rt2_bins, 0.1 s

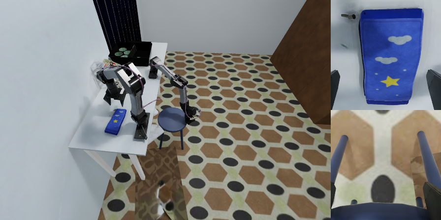R -380 -60 -409, -46 0 -89, 0 100 0, 87. L 198 193 94, 0 -8 -100, -100 7 0, 86. Camera -197 831 846, 5 -63 -78, -100 -7 0

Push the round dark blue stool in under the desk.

0 131 128 128 128 126 128 0 128 128 128 128 128 128 0
